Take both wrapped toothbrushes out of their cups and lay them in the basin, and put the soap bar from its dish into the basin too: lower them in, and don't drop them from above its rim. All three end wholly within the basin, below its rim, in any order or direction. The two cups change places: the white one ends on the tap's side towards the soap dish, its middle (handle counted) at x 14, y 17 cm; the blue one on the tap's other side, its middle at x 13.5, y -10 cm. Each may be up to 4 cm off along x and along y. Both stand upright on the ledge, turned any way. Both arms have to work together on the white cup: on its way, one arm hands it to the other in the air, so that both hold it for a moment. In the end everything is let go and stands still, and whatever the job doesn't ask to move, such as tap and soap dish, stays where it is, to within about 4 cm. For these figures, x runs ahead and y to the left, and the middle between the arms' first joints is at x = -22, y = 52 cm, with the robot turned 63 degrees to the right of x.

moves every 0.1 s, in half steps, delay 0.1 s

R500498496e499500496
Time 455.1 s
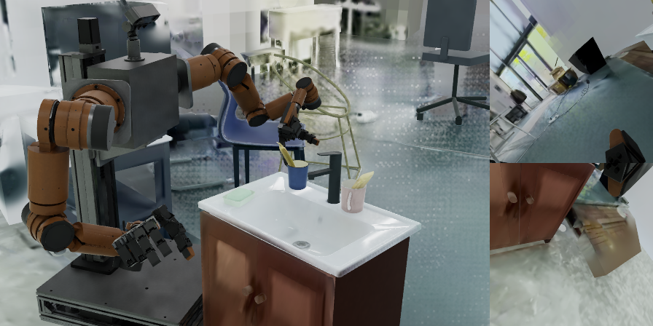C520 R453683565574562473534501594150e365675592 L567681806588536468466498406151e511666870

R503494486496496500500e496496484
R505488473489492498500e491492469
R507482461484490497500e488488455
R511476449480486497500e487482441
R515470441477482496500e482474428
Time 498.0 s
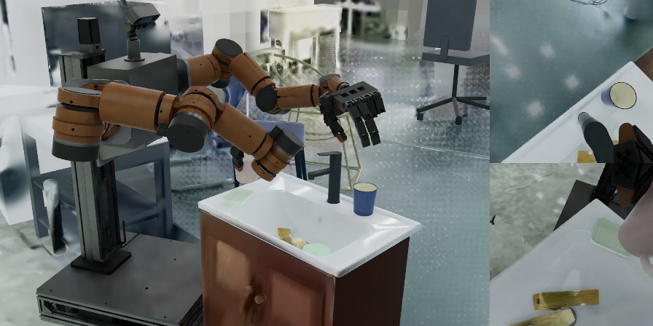C520 R499660688453586520436482425058e467589603 L584632682515598488563481425107e524628782

L474488563486540469500
L470494562486538469500
L466502564487536471500
L463508567486536467500
L460510566485536465500
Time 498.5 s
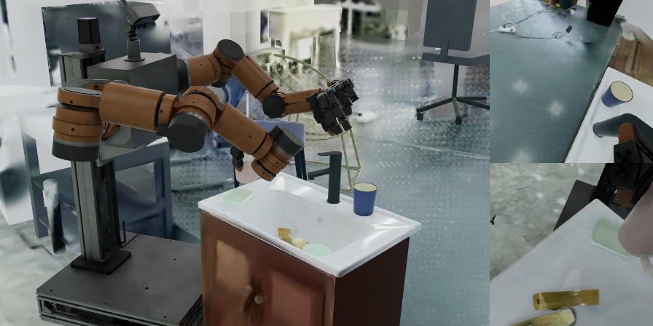C520 R499660688453586520436482425058e467589603 L573632700536587466521457412107e530637792

L456518565485536465500
L453522564485534465500
L448530562487534464500
L445534559486534462500
L442540556484532463500
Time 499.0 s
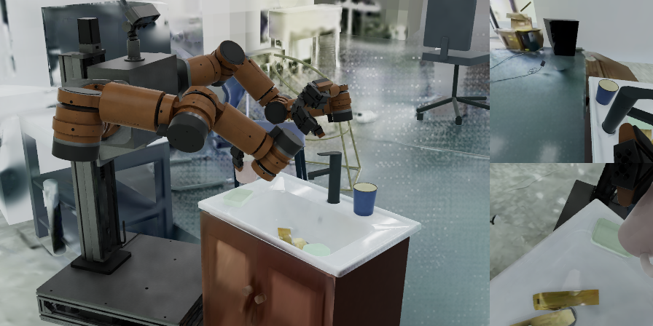C520 R499660688453586520436482425058e467589603 L560638715547568443477447418107e531645801

L439544550485532465500
L433550544485532465500
L433552537485530465500
L429556528486530467500e491536557
L427558521486530467500e493530562
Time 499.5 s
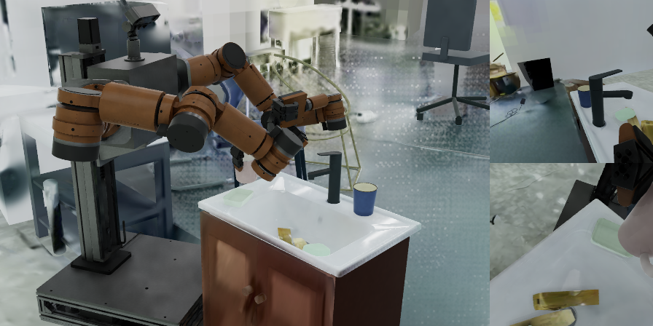C520 R499660688453586520436482425058e467589603 L540652726544542421437452439107e527654810

L424560509488530468500
L421556495488528468500
L419548472489526470500
L417544454490526472500e498496501
L426518431492522479500e505482479
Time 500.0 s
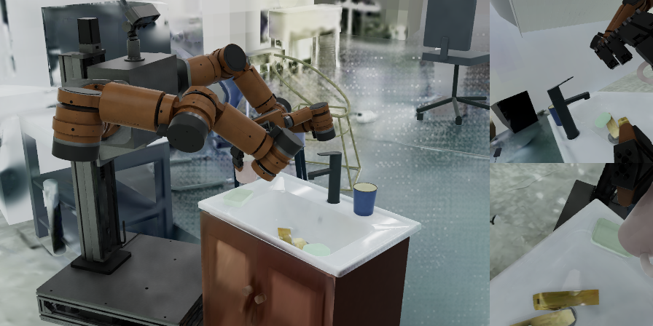C520 R499660688453586520436482425058e467589603 L516668720529521406410472466107e524658813

L432502419496518484500
L451478418495510491500
L466464425494504496500
L479466444
L486470461
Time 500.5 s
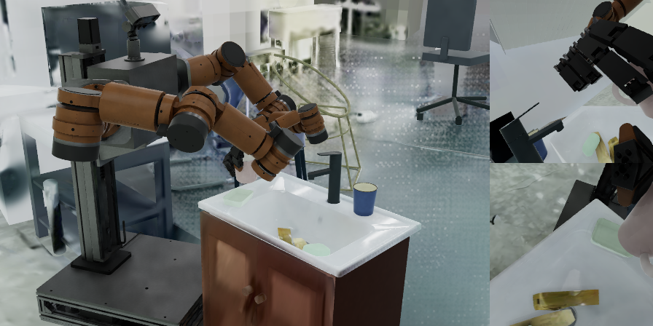C520 R499660688453586520436482425058e467589603 L506664704523518404406478473107e523653804

L494482477
L499490492e506494500
L500494496e507496506
L503496497
L503494497
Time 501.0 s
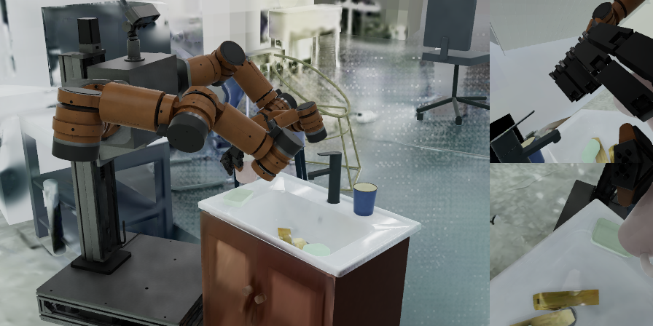C520 R499660688453586520436482425058e467589603 L505663701523517404406478473107e523650801

L501494497
L499496498
hold
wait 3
L496494482
L490486467
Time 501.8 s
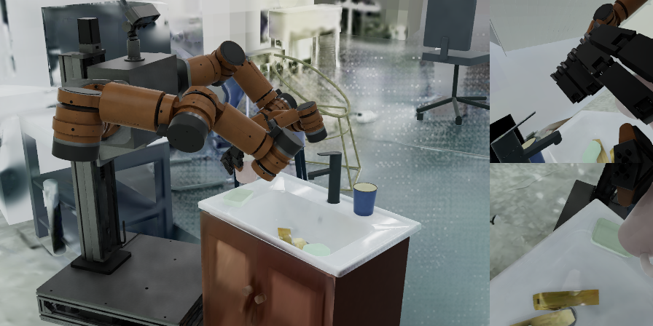C520 R499660688453586520436482425058e467589603 L505662699523516404406477473107e523649800

L489476466
L492472467
L494476472
L495482481
L497492491
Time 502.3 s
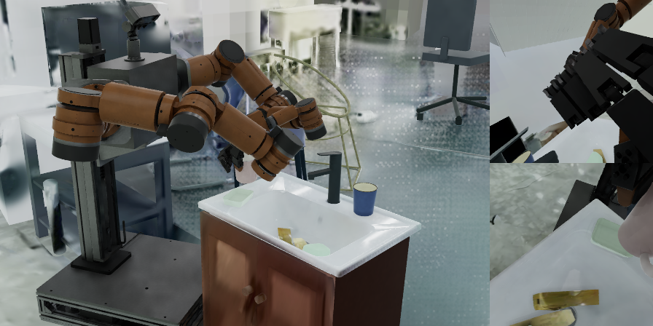C520 R499660688453586520436482425058e467589603 L503656692523516404406477473107e522645794

hold
hold
hold
L500500500499498498491
L497500499499498498491
L496502500499500498481
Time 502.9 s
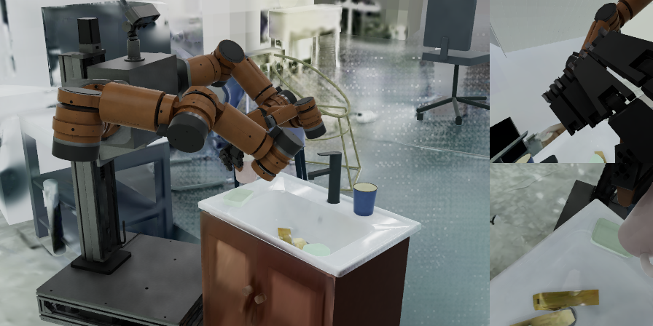C520 R499660688453586520436482425058e467589603 L503656691524516404406478473090e522644793

L496500500500500500491
L498500501500500500481
L498500501499500498481
L498500501500500500482
L498500501500500500490
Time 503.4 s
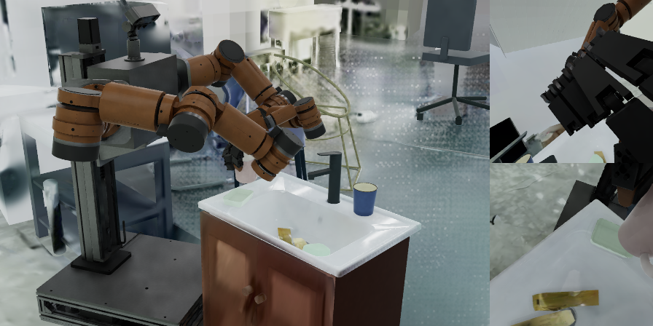C520 R499660688452586520436482425058e467589603 L502656691524516404406478473069e522644793

L500500500500498500492
L500500500500498500492
L498500501499500498493
hold
hold
